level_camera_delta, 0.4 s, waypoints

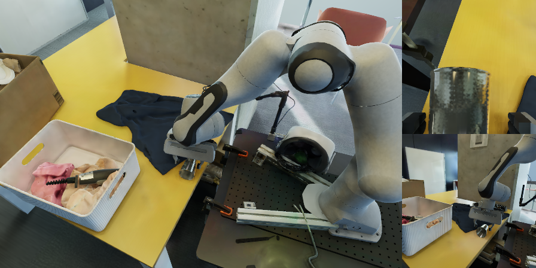R -52 813 535, -11 91 -39, -97 -1 24, 75. Camera 841, 0 76 65, 100 0 0

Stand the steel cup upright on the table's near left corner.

R512488487545501487503
